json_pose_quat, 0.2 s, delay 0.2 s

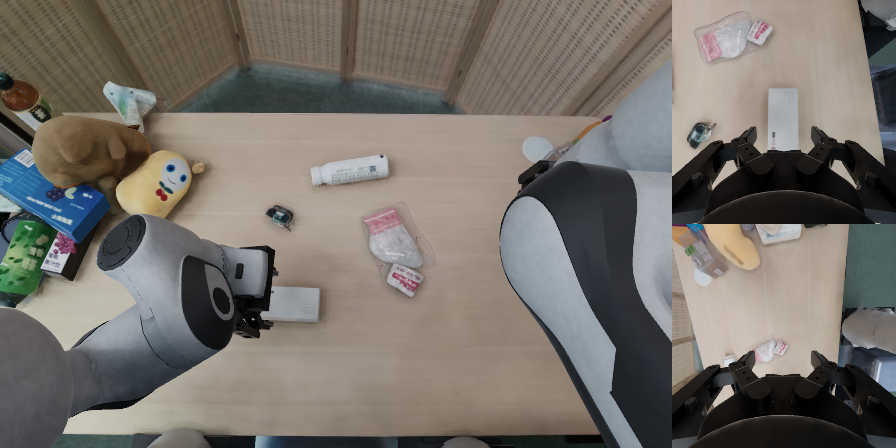R 334 -253 310, 2 2 -100, -100 2 -2, 85. L 293 104 84, -1 -35 -94, -100 2 0, 85. Camera 164 -19 797, 36 1 -93, 3 -100 0
{"right": {"position": [0.334, -0.253, 0.310], "rotation": [0.011, -0.699, 0.715, 0.000], "gripper": 0.085}, "left": {"position": [0.293, 0.104, 0.084], "rotation": [0.127, 0.690, -0.701, 0.125], "gripper": 0.085}}

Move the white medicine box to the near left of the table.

{"left": {"position": [0.297, 0.105, 0.079], "rotation": [0.125, 0.690, -0.702, 0.123]}}
